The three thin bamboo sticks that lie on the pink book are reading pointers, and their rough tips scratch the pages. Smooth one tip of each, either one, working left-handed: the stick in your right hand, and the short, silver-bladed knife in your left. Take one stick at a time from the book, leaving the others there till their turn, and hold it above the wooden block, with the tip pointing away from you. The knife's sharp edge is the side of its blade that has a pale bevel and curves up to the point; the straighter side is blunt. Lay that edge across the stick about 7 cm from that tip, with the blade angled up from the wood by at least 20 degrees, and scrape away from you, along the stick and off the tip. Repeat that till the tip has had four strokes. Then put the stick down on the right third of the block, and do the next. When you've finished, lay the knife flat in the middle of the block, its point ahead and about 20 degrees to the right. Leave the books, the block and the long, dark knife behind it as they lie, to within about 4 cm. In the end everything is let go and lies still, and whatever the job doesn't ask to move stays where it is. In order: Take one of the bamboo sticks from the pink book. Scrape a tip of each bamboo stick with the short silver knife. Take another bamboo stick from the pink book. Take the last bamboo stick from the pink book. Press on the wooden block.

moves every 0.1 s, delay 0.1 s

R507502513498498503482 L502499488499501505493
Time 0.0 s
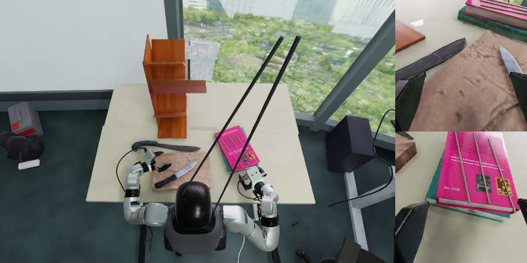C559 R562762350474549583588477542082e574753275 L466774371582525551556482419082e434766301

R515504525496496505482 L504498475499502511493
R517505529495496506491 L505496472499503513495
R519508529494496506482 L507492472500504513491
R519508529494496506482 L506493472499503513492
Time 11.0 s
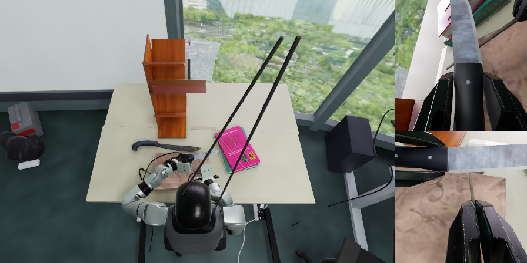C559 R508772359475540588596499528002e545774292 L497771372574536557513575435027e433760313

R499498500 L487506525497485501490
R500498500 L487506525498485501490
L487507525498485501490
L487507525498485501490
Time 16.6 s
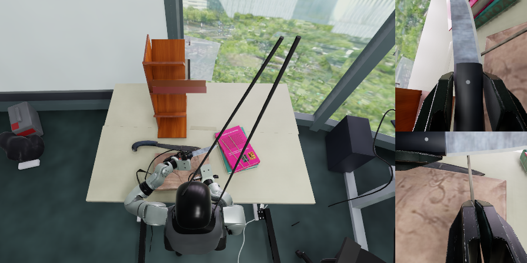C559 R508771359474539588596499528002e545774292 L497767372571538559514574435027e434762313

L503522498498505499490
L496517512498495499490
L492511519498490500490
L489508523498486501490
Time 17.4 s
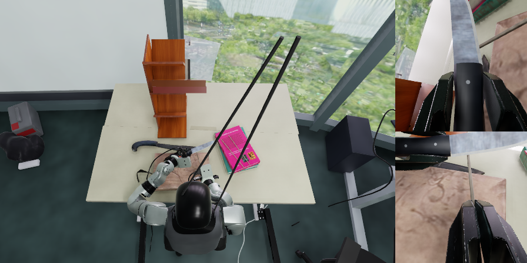C559 R508772359475540588596499528002e545774292 L494772381564536568524575438027e437764314

L487508525497484501490
L491494517498489501490
L495476510499495501490
L496472489499504501490
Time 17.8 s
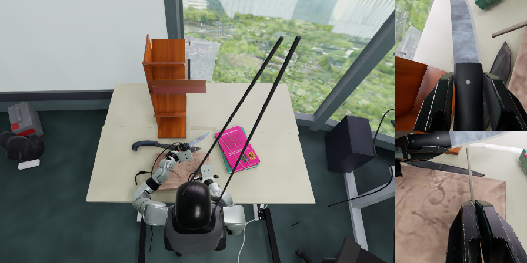C559 R508771359475539589596500528002e545774292 L491771388553538576532573440027e440764318

L495478475499509500490
L496485468499511500490
L501489477500509499490
L501491480500508499490
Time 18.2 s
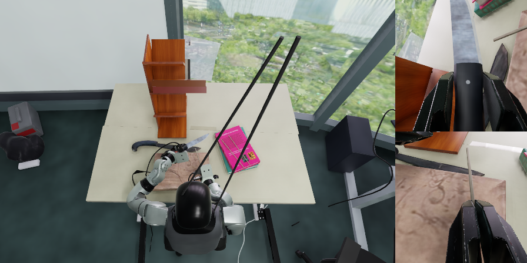C559 R508771359475539588596499528002e545774292 L489764382558539572527574438027e436761316

L500496481499508499490
L499497481499507500490
L500497484499506500490
L500497487499505500490
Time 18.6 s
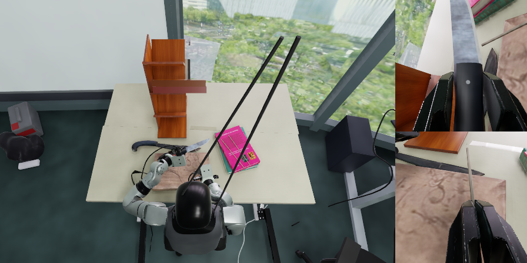C559 R508771359475539588596499528002e545774292 L488762376563539567522574437027e433760312

L500499489499505500490
L500500489499504499490
L499500489499504499490
L499500489499504500490
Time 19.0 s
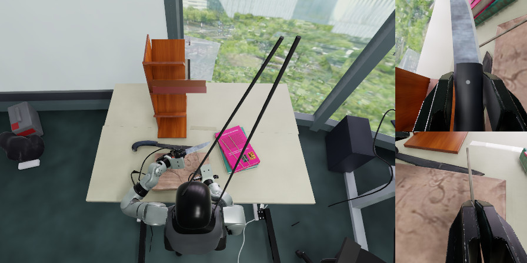C559 R508771359475539588596499528002e545774292 L488761373567538564520574436027e431760310

L500500492499503500490
L501501495
L500502497
L500503498
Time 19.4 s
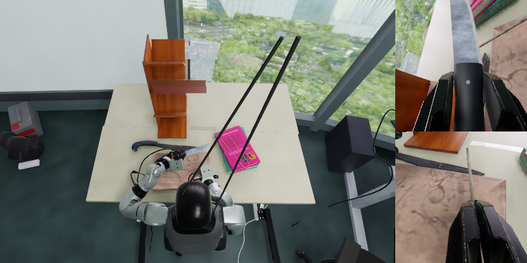C559 R508771359475539588596499528002e545774292 L488760371568537563518575436027e430759309

L500503498
L500504498
L500503498
L500502499
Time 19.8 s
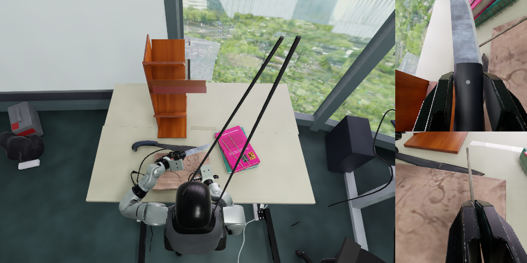C559 R508771359475539588596499528002e545774292 L488760371568538562518574435027e430759308

hold
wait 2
R495510500500502501498
R490517499501504501498
R488520499502505501498
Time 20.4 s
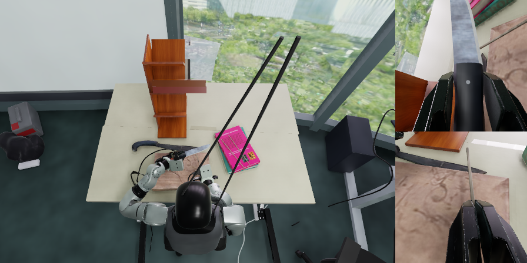C559 R507773359475540588596500527002e545774291 L488760371569538562518574435027e430759308

R489515500503504501498
R492509500502503500498
R495507500
R497507500
